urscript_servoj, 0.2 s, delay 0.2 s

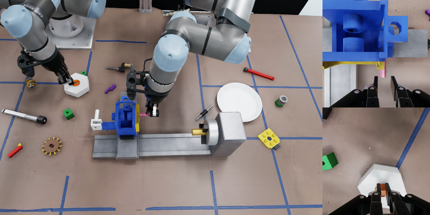R joints 74 -98 141 -129 -81 53, 341 -286 56, -4 17 -98, -94 -35 -2, 12. L joints -109 -109 -104 -55 80 69, 484 19 99, -5 -17 -98, -100 -3 6, 24. Camera 869 17 792, -49 6 -87, 2 100 5
servoj([1.2982, -1.7119, 2.4667, -2.2511, -1.4113, 0.9211]) # right
rq_move(219) # right
servoj([-1.8999, -1.9102, -1.8224, -0.9662, 1.3994, 1.2002]) # left
rq_move(184) # left

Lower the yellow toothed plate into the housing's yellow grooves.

servoj([1.2980, -1.7108, 2.4656, -2.2494, -1.4110, 0.9210]) # right
rq_move(254) # right
servoj([-1.8534, -1.8618, -1.8028, -1.0453, 1.3820, 1.2896]) # left
rq_move(139) # left
